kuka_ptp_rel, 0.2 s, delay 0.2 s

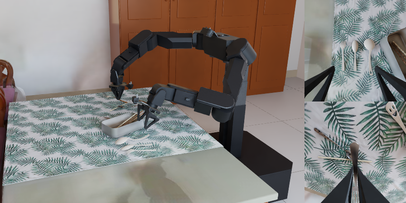R joints -88 28 114 -60 19 65 -28, 542 -273 73, -1 0 -100, 74 67 -1, 10. L joints 48 -36 -48 89 48 37 -75, 563 257 127, 49 0 -87, 1 -100 1, 98. Camera 1042 1681 782, -33 -88 -34, -94 35 0

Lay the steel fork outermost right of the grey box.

R: PTP_REL {A1 1.22, A2 -2.37, A3 0.35, A4 3.19, A5 6.62, A6 -6.74, A7 -7.75}
R: GRIP(0.0)
L: GRIP(100.0)
